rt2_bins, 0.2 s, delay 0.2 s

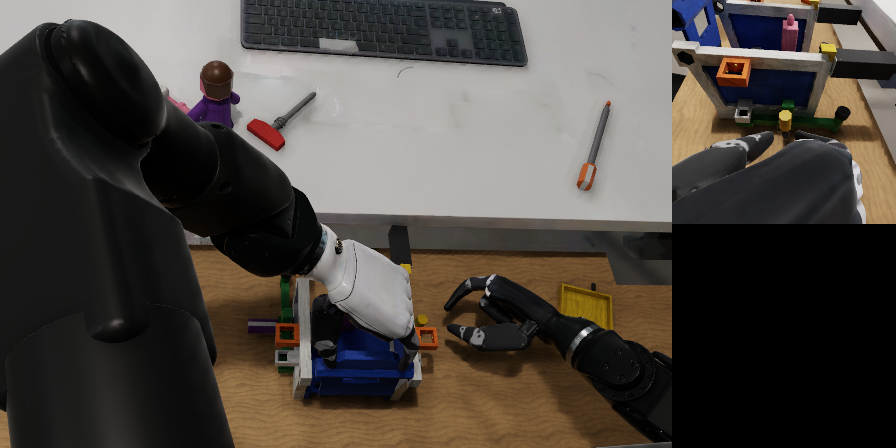R 431 -67 -63, 0 87 -50, 100 3 6, 19, tips -22 94 166, -23 135 174, -27 102 120, -46 104 116, -64 103 111. L 329 55 22, -25 -5 -97, 1 -100 5, 64, tips -7 78 167, -6 156 177, 7 99 121, 26 105 118, 44 109 116. Camera 8 192 713, 57 -13 -81, -2 -99 14

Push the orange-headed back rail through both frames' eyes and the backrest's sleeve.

0 128 128 128 128 128 128 192 128 128 128 128 128 128 128 128 128 128 128 128 128 128 128 133 127 126 128 120 130 203 128 128 128 128 128 128 128 128 128 128 128 128 128 128 128
